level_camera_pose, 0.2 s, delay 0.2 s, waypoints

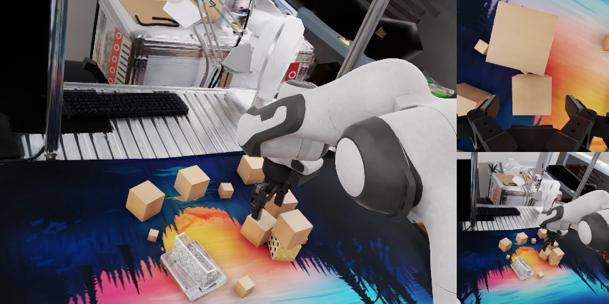R 316 725 829, 12 99 -10, -68 0 -74, 85. Camera 822, 17 57 80, 96 -29 0
R579681457512599490432500426085

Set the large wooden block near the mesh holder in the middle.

R579682457512599489432500426085
